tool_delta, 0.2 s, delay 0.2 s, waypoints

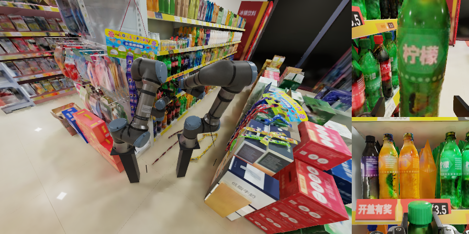R 18 434 1058, -81 -10 58, 58 0 81, 33. L 2 574 1042, 28 21 94, 96 0 -28, 88. Camera 1346, 6 63 77, 100 -9 0

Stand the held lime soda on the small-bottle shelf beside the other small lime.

R531514509500500500467 L500500500499500499500
